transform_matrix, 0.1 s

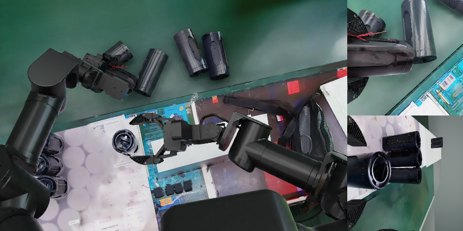R 310 122 109, 21 92 -32, 98 -22 0, 89. L 532 143 65, 17 -23 -96, -69 67 -28, 61. Camera 156 39 1206, 17 -5 -98, -26 -97 0
right matrix: 0.069 0.976 0.206 0.310 0.317 -0.218 0.923 0.122 0.946 0.001 -0.325 0.109; gripper: 0.089
left matrix: -0.704 -0.690 0.166 0.532 -0.708 0.668 -0.228 0.143 0.046 -0.278 -0.959 0.065; gripper: 0.061

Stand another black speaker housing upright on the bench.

right matrix: 0.170 0.960 0.223 0.309 0.351 -0.270 0.896 0.086 0.921 -0.074 -0.383 0.112; gripper: 0.088
left matrix: -0.723 -0.658 0.210 0.517 -0.690 0.698 -0.191 0.149 -0.021 -0.283 -0.959 0.083; gripper: 0.030
